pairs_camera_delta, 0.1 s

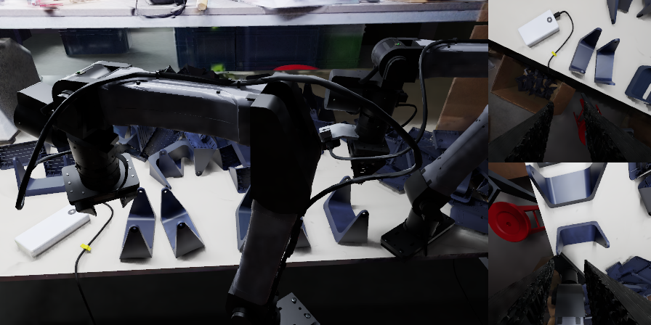R 245 21 737, -5 82 57, 13 -56 82, 46. L -236 74 594, -19 60 77, 88 -24 40, 46. Camera 616, 0 -82 -57

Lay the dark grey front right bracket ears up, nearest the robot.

done
